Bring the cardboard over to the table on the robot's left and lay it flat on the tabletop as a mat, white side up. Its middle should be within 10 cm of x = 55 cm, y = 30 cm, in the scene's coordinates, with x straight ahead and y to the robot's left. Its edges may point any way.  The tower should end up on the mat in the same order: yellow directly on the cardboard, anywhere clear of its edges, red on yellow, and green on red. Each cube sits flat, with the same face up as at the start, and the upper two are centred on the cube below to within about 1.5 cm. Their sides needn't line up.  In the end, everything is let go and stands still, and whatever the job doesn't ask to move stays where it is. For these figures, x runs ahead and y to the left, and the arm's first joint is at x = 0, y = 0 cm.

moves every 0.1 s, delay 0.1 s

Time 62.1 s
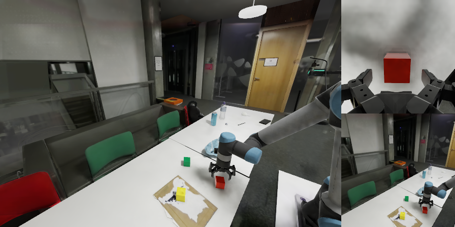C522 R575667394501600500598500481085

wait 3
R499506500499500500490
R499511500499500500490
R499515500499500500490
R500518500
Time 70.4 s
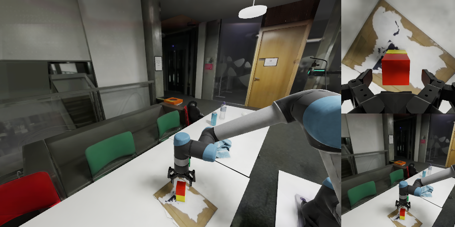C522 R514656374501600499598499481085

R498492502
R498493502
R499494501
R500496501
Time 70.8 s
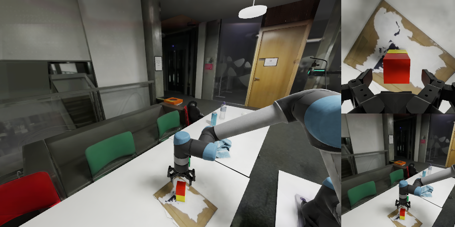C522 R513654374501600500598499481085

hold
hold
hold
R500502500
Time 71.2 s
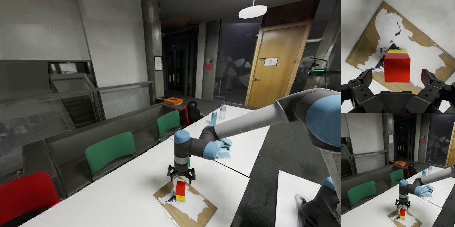C522 R513653374500600500598500481085

R500503500
R500502500
R500502500
R500502500
R500502500
R500502500
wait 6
R501502514
R504510552500498500500
R512520603500497500500
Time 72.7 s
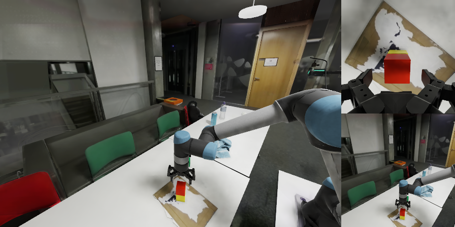C522 R513654375500600500598500481085

R525530652500495500500
R524526633500496500500
R521520600500497500500
R532523610500497500500
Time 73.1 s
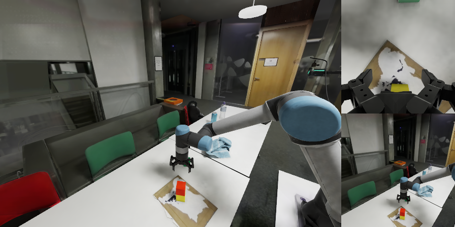C522 R516659403500600500599500484085

R541526617500496500500
R536522597500497500500
R535519585
R524513556
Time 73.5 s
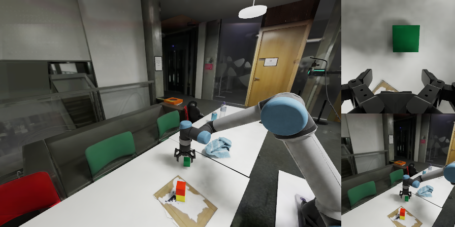C522 R524665428500600500599500486085

R516508534
R509504518
R504502509
R502501504
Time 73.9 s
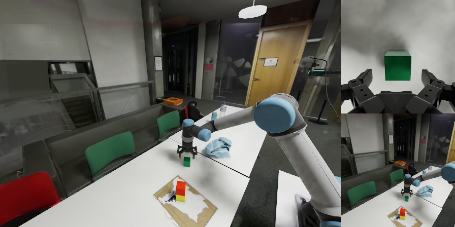C522 R529667439500600500599500487085

R501501502
hold
hold
hold
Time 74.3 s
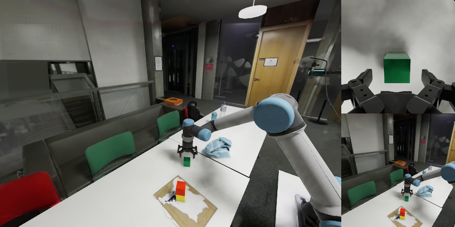C522 R529667440500600500599500487085

hold
R500505499500499500490
R500510499500499500490
R500515499500499500490
R500517499
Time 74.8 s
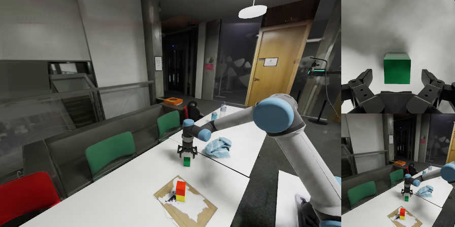C522 R529668440500600500599500488080

R500518499
R500518499
R501517498
R501515498
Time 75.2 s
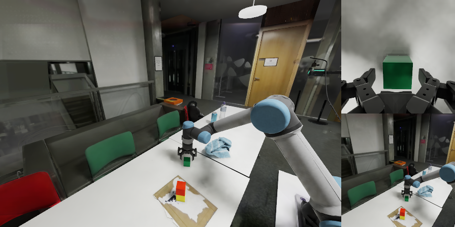C522 R529672440500600500599500488075

R501514498
R501511498
R501508498500500500460
R501505498500500500460
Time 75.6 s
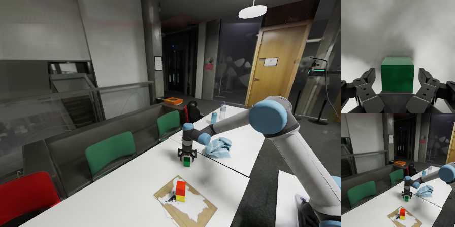C522 R529675440500600500599500488075

R501501498500500500460
R501499498
R501497498500500500460
R501496499500500500460
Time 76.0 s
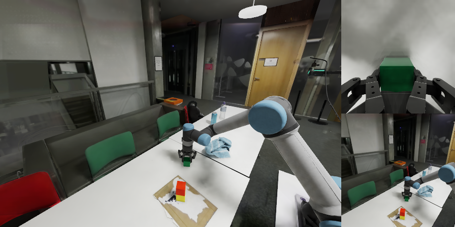C522 R529676440500600500599500488047

R501490499500500500460
R501484499500500500460
R500482499
R500484499
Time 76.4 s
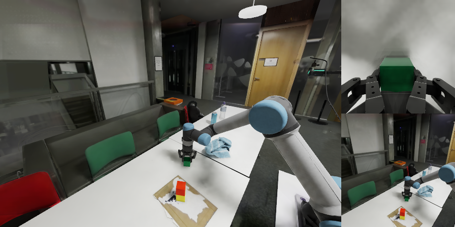C522 R529675440500600500599500488047

R500487500
R500491500
R499493500
R499494500
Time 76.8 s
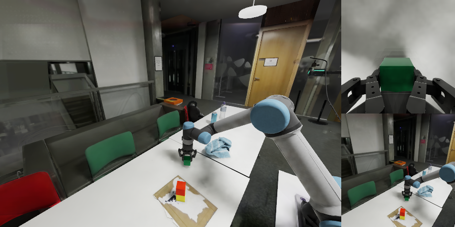C522 R529673439500600500599500488047

R499495500
R499496500
R500498500
hold
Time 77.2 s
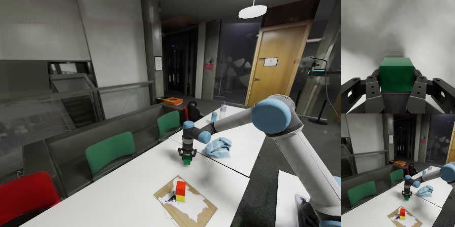C522 R529671440500600500599500488047

hold
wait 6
R493494486
R477477450500502499490
R460453401500503499490
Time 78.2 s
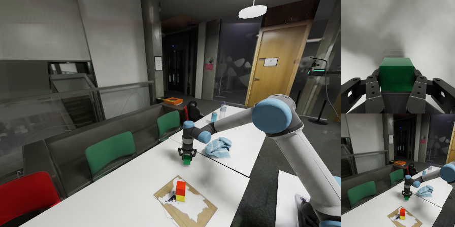C522 R529671439500600500599500488047

R463455407500503500490
R458439370500504500490
R470452398
R472442371500504500490
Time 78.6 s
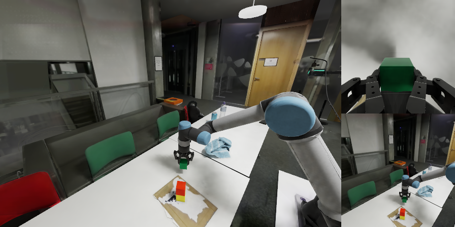C522 R519660416500600500599500485047

R482456401
R486452389500503500490
R492458403
R496468427
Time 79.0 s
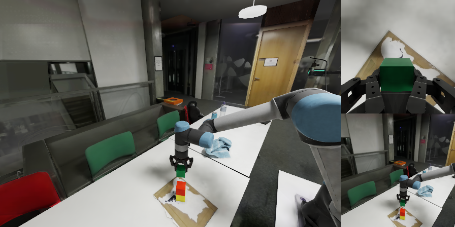C522 R514649390500600500598500483047

R498478452
R500488473
R500493487
R501496494
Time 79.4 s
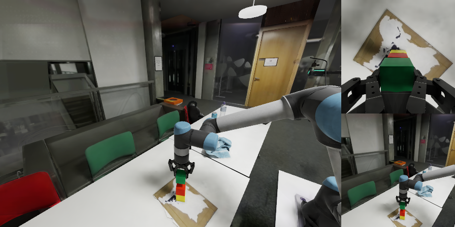C522 R513643376500600500598500482047

R501498497
R501498498
R500499499
hold
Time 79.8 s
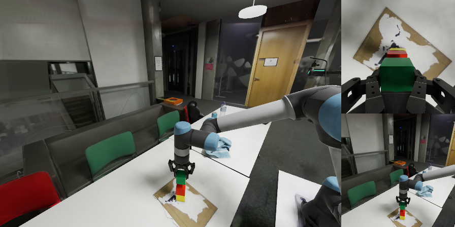C522 R513642374500600500598500482047

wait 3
R500506501
R500512501
R500518501
R500524501
R500527501
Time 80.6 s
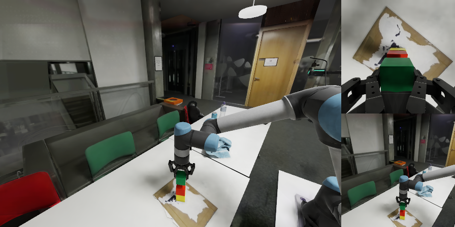C522 R513643374500600500598500482047

R500524501
R500518501
R501513501
R501509501
